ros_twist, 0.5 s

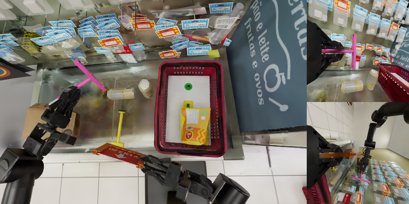R 212 129 226, 32 94 -13, 94 -31 12, 16. L 503 399 305, 91 -37 -18, -24 -12 -96, 15. Camera 296 -6 882, 24 12 -96, -1 -99 -13

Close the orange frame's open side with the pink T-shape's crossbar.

right_twist: {linear: {x: 0.049, y: -0.027, z: -0.223}, angular: {x: -0.11, y: 0.27, z: -0.61}}
right_gripper: {position: 0.000}
left_twist: {linear: {x: -0.144, y: -0.107, z: 0.090}, angular: {x: 0.94, y: -0.22, z: -0.78}}
left_gripper: {position: 0.000}
